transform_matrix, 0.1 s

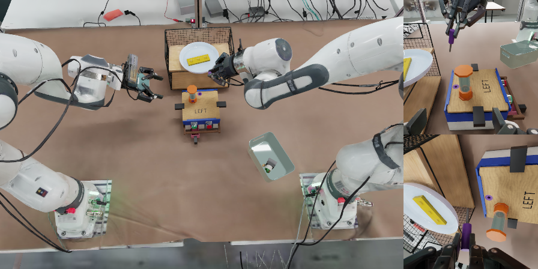R 443 -40 250, 32 58 -75, -95 16 -28, 14. L 412 166 202, 3 -88 -47, -100 -2 -3, 83. Camera -185 17 1055, 40 -1 -91, -4 -100 -1
right matrix: 0.048 -0.947 0.319 0.443 -0.796 0.157 0.584 -0.040 -0.603 -0.282 -0.746 0.250; gripper: 0.014
left matrix: -0.013 -0.999 0.029 0.412 -0.472 -0.019 -0.882 0.166 0.882 -0.025 -0.471 0.202; gripper: 0.083

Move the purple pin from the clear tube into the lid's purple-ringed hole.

right matrix: -0.157 -0.963 0.220 0.439 -0.701 0.265 0.662 -0.011 -0.696 -0.050 -0.716 0.212; gripper: 0.000
left matrix: -0.013 -1.000 0.027 0.412 -0.474 -0.018 -0.881 0.165 0.881 -0.025 -0.473 0.203
